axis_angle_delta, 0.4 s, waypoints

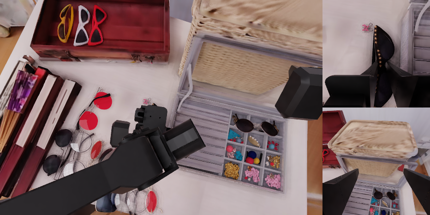R 357 -298 298, 79 1 -61, 1 -100 0, 86. L 296 -53 21, 46 -1 -89, -5 -100 -1, 12. Camera 201 -49 557, 29 -4 -96, 9 -99 7

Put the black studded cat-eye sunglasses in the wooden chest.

right position: 0.0 0.0 -0.1; rotation: -0.03 0.79 0.61 0.1
left position: 0.8 0.2 2.7; rotation: -0.41 0.88 0.26 0.3; gripper: 0.4
